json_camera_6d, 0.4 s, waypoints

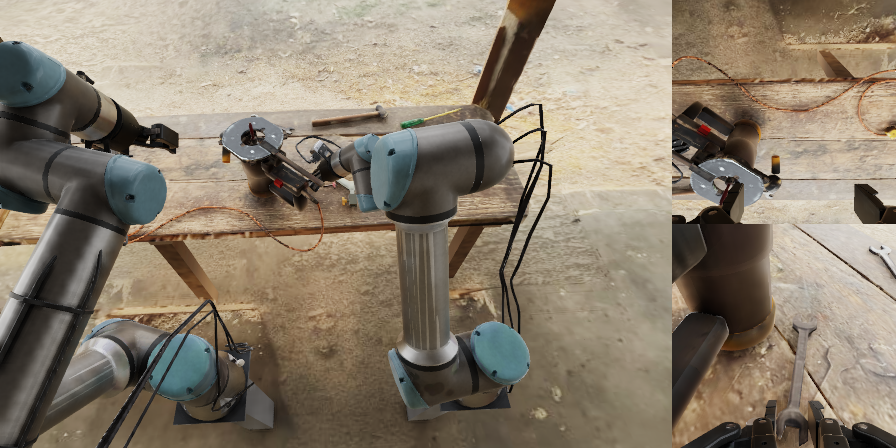R -86 -139 1189, -58 18 80, 43 -76 48, 29. L -366 -148 734, 0 8 100, -100 4 0, 88. Camera 947, 0 -54 -84
{"right": {"position": [-0.086, -0.139, 1.189], "rotation": [-0.695, -0.620, -0.364, 0.432, -0.764, 0.479], "gripper": 0.029}, "left": {"position": [-0.366, -0.148, 0.734], "rotation": [0.035, 0.996, -0.083, -0.999, 0.035, -0.001], "gripper": 0.088}}

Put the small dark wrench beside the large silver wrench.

{"right": {"position": [-0.138, -0.256, 1.239], "rotation": [-0.687, -0.621, -0.376, 0.431, -0.766, 0.478], "gripper": 0.000}, "left": {"position": [-0.366, -0.148, 0.734], "rotation": [0.035, 0.996, -0.083, -0.999, 0.035, -0.001], "gripper": 0.088}}
